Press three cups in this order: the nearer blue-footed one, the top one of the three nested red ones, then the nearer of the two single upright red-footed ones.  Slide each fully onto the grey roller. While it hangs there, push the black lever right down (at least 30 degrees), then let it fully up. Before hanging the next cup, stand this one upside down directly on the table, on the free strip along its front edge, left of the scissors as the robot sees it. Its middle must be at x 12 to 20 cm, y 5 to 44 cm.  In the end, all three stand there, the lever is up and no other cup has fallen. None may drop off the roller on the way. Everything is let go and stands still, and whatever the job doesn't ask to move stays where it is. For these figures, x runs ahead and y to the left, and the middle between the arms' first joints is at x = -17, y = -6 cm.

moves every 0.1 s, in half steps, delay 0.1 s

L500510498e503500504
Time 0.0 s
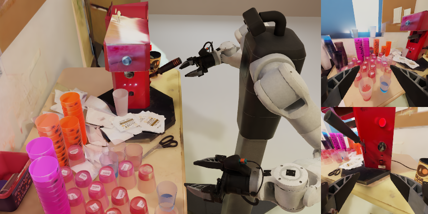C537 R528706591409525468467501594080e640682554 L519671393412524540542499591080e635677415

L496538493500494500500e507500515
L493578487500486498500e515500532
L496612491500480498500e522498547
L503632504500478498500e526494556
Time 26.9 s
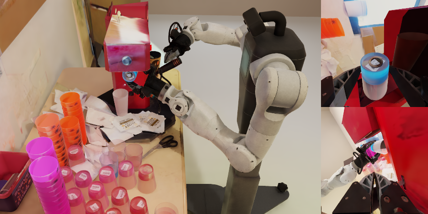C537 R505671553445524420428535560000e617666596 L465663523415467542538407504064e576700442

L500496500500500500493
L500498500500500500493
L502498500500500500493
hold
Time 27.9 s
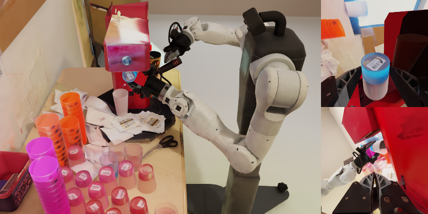C537 R505671553445524420428535560000e617666596 L465663521415468542537407503061e575700438

L496494399e479478378
L500488400e481466375
L503486416e487460393
L503488446e492470432
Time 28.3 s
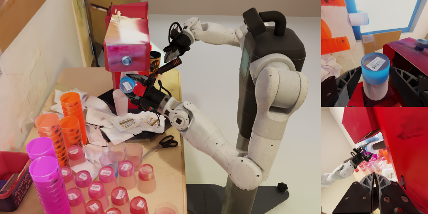C537 R505671553445524420428535560000e617666596 L465663503415467542537407503061e572696418

L502492479e496486472
L502496498
hold
hold
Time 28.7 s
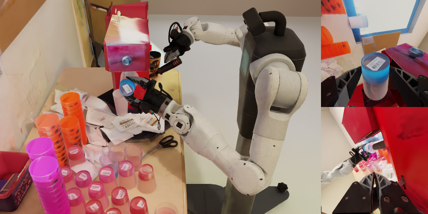C537 R505671553445524420428535560000e617666596 L465662497415467542538407504061e571693410

hold
L501498496e502500498
L503502485496498503490e513502495
L506510470489494506490e529504494
L512518457484490511490e545504491
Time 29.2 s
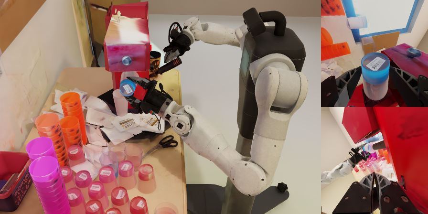C537 R505671553445524420428535560000e617666596 L466661496416467542539408505061e572693409

L518526447480488512490e557504489
L523538442474486511490e569502488
L530546437466486513490e579498486
L538558435460488512490e586490483
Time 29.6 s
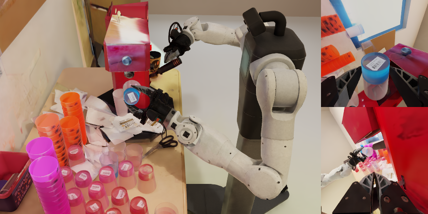C537 R505671553445524420428535560000e617666596 L470667485416464541548416526061e585693407

L544568434453488509490e590482482
L548578435448490506490e592476481
L555588438444494503490e590468482
L559596439439496500490e588460482
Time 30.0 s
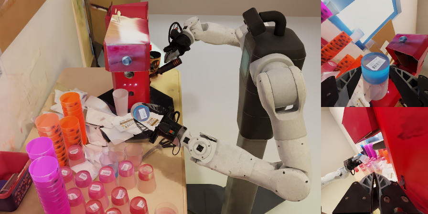C537 R505671553445524420428535560000e617666596 L480680473416474547552436557061e603689403

L563602438438498496490e584454483
L567604438437502492490e578448482
L569602437438504488490e570446484
L569594437442506487490e560446486
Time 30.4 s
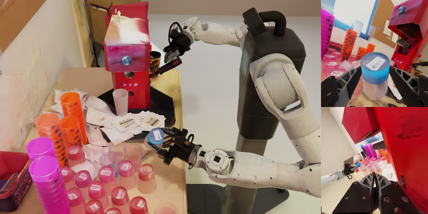C537 R505671553445524420428535560000e617666596 L493701462416500555552468579061e619680400

L567584440449508488490e550448486
L560574441455508489490e540452488
L551560449463506489490e531460490
L539542462474504491490e521470494
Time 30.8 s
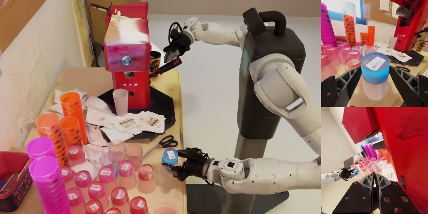C537 R505671553445524420428535560000e617666596 L506718450421526555555494583061e629671398

L524524477485504495490e513482495
L508508490493502497490e504492497
L501502496
hold
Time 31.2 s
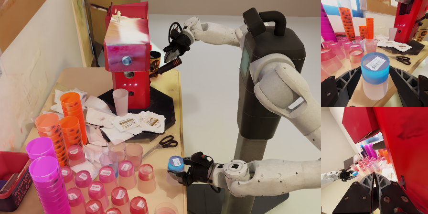C537 R505671553445524420428535560000e617666596 L510722447423534554557500582061e631667397

L499502496
L499502496
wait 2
L494506489
L488512480
L483510477
L484510479
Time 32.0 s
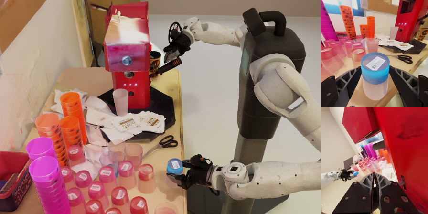C537 R505671553445524420428535560000e617666596 L509723444423535553557500582061e630668396

L484510479
L484510479
L484510479
L484510479
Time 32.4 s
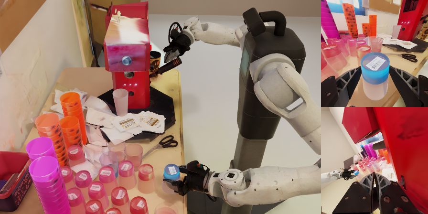C537 R505671553445524420428535560000e617666596 L506726439423535553557500582061e627670395

L489504486
L495506495
L498512500
L499510504502500500520
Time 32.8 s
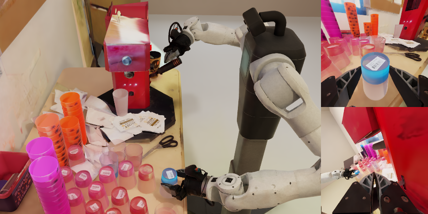C537 R505671553445524420428535560000e617666596 L504728436423535553557500582061e625671394

L501502506502500500520
L501500504500500500513
L501500504
L501500504
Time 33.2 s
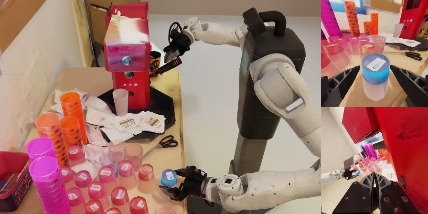C537 R505671553445524420428535560000e617666596 L504729437423535553557501582079e625671395

L501500504
L501500504
L524472487503496504500
L547446472503490505500
L564440463502478512500
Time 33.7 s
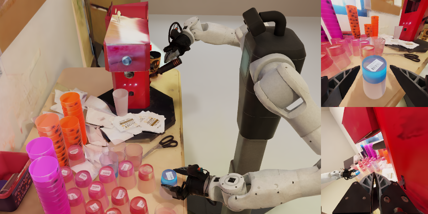C537 R505671553445524420428535560000e617666596 L507725435421533552555500584079e629668396

L568438462504470520500
L575444467506468519500
L575448469506468517500
L545472483504482509500
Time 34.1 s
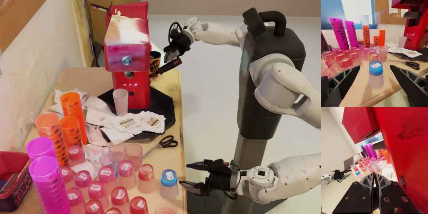C537 R505671553445524420428535560000e617666596 L521711428408519535536503593079e646657408

L515496493e513492522
Le504502509
hold
hold
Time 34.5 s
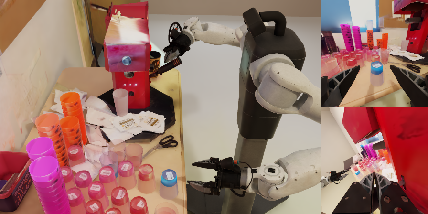C537 R505671553445524420428535560000e617666596 L524709427406516531531503595079e650654414

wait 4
L485502425501476506500e500522520
L475508285506430517500e491566557
L492508255508420521500e484576564
L505506373504458511500e488542533
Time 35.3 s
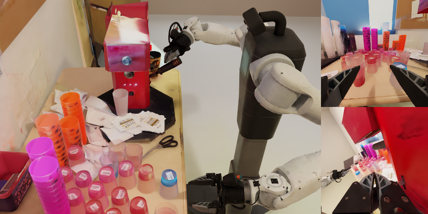C537 R505671553445524420428535560000e617666596 L522711400400509502502501600079e649660420

L502500471501490504500
hold
hold
hold
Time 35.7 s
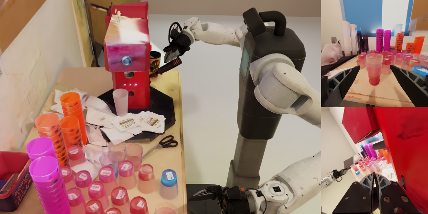C537 R505671553445524420428535560000e617666596 L522711390401506490490500600079e647665422

L485502499501500506500e489512488
L449506498501498516500e463536457
L410508500499498527500e430558424
L394504499498498529500e407562411
L403498495495500526500e404546419
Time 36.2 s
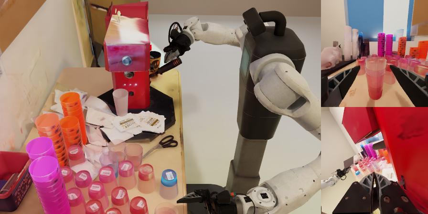C537 R505671553445524420428535560000e617666596 L510711388401491487487499599079e639672414

L434494497495502517500e432526446
L471500500499502506500e469510478
L494502501
hold
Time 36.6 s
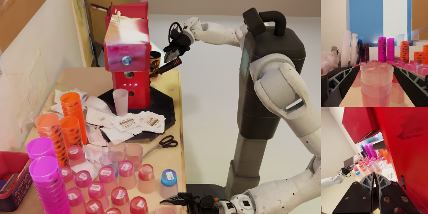C537 R505671553445524420428535560000e617666596 L500711387403481487487499599079e627677404

hold
hold
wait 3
L500500502500500500482
L500500502500500500482
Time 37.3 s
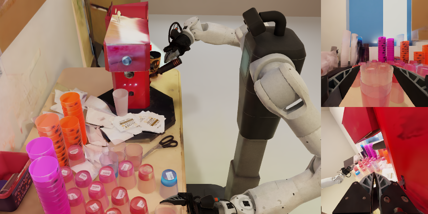C537 R505671553445524420428535560000e617666596 L500711387403481488488499599075e627677403

L500500500500500500490
L500500500500500500491
L500500500500500500491
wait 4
L500476500
L500450500
L500416498
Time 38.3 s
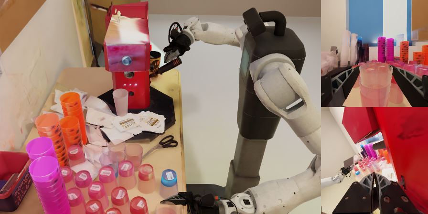C537 R505671553445524420428535560000e617666596 L500708388402482488488499599071e629676403

L500398498
L493392518494500501490
L489396537490498502490e524480507
L484408554479498506490e511504516
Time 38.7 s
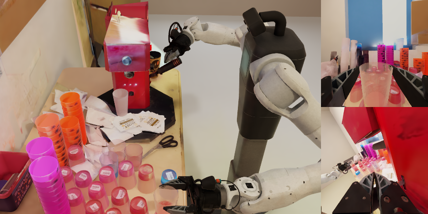C537 R505671553445524420428535560000e617666596 L499689390402482488487502599071e634669401

L482422561467496509490
L478432566465496507490
L477434570465496507490
L477434570465496509490
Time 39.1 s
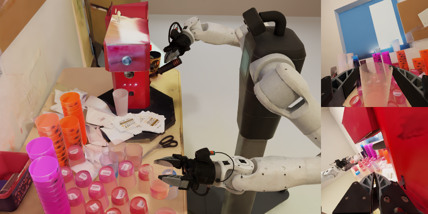C537 R505671553445524420428535560000e617666596 L495674403403476491484526595071e634671403

L477434570465496509490
L476436572465496507490
L476434574465498507490
L476434574465498509490
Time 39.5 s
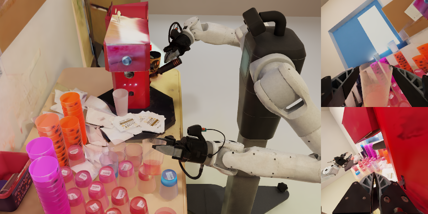C537 R505671553445524420428535560000e617666596 L490662418405470495480551584071e628677403

L476434574463496509490
L477434576463496507490
L477434578465498507490
L479434576465500509490
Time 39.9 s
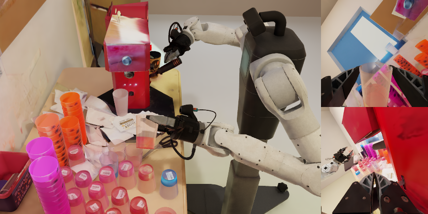C537 R505671553445524420428535560000e617666596 L485651433406466501475572565071e616682400

L479436576463498509490
L487458546479498506490
L497480517
L500496500
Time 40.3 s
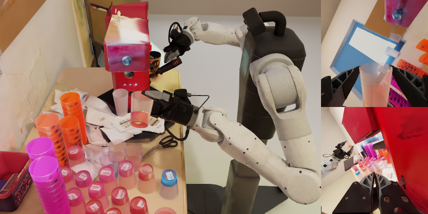C537 R505671553445524420428535560000e617666596 L482642445407463507471582550071e604685397

hold
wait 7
L495506503e496504503
L482526510495496497490e484514513
L464556526490492492490e471528528
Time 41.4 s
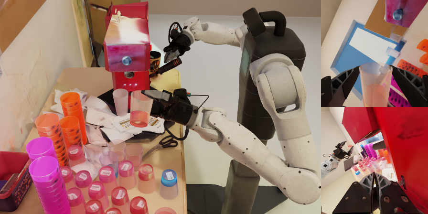C537 R505671553445524420428535560000e617666596 L481642445408463507470582548071e602686398

L449576549485492489490e454538544
L442582579481494487490e440542555
L444578609478496490490e425540562
L453564640473502495490e415534566
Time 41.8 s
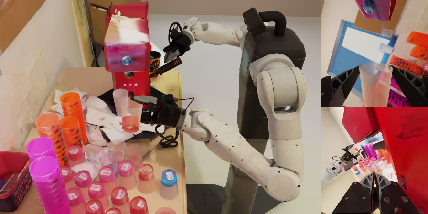C537 R505671553445524420428535560000e617666596 L471657456405470505473590535071e592693407

L463546662468506502490e412524569
L479524668467506509490e410514569
L494508662468508513490e417506564
L504494644473508516490e427498553
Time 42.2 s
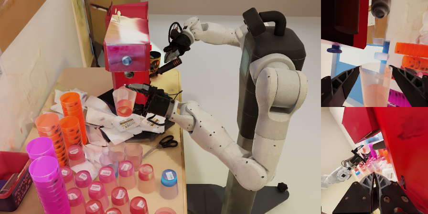C537 R505671553445524420428535560000e617666596 L465664487406469514470595513071e576697419

L508492613478506515490e443494542
L508494572485506509490e466496525
L504498530495502503490e488498511
L502502510
